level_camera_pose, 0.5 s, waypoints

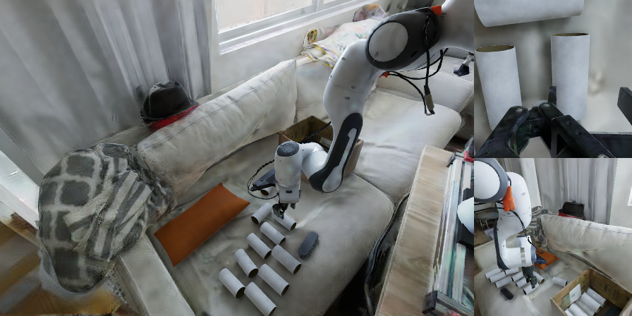R 158 835 522, 7 100 -4, 77 -3 64, 65. Camera 1071, -4 70 71, 100 6 0
R539709381507600496577497564065

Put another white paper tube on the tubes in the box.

R536709380505600495574500567066
